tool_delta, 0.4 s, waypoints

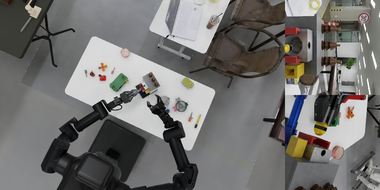R 70 1154 83, -44 53 73, 72 -28 64, 68. L -45 1191 140, 87 1 49, 49 0 -87, 10. Camera 1383, 0 100 10, 100 0 0

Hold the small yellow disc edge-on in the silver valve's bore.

R502501500500500499501 L502495516500501500490
